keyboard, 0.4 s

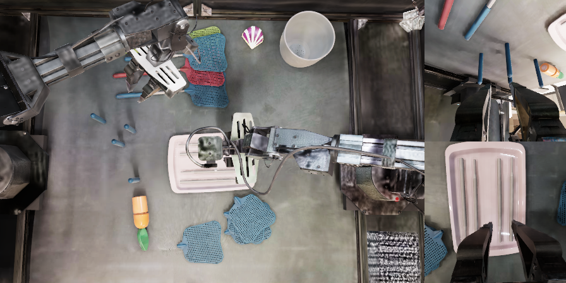R 64 780 52, -34 94 -1, -5 -1 100, 25. L -139 710 175, -40 82 -41, 71 0 -70, 25. Camera 854, 4 99 10, 100 -4 0

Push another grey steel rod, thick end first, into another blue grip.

L> f7 s10 k5 q3 j4
